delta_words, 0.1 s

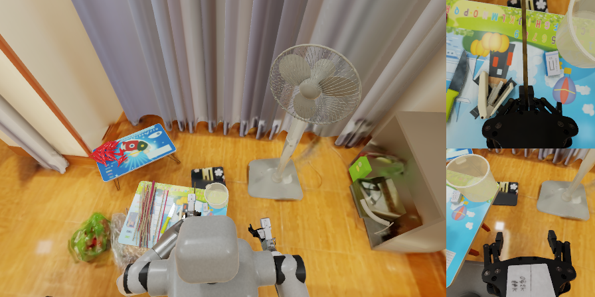R 196 1296 377, -17 57 81, 98 -1 20, 70. L -150 1399 480, -2 81 58, 100 1 3, 5. Camera 1482, 1 84 55, 100 -1 0

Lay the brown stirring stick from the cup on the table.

L right 4 down 19 near 12 ccw 9 close 5
